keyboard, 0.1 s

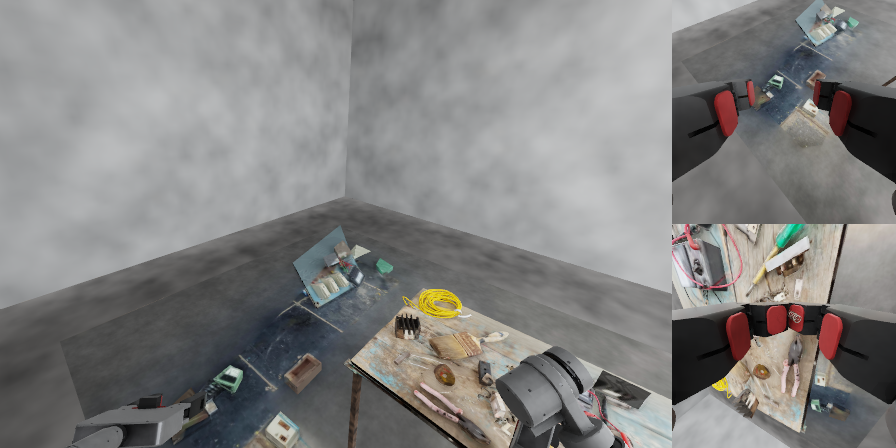R 479 760 444, 29 91 30, -61 42 -68, 2. L -439 832 580, -4 67 74, 100 3 3, 106. Base. Camera 824, 1 40 92, 100 -3 0

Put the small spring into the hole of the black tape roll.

R> d1 r1 w2 x1
